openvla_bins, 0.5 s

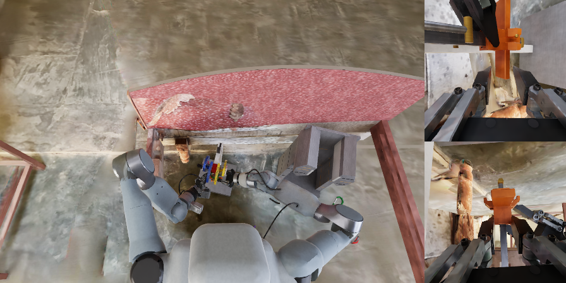R 11 186 1325, -84 0 55, -25 89 -38, 22. L -28 187 1346, 45 -44 78, -15 83 54, 30. Camera 1549, 0 -40 -91

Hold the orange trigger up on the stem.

128 128 128 128 128 128 0 130 127 130 128 128 128 72
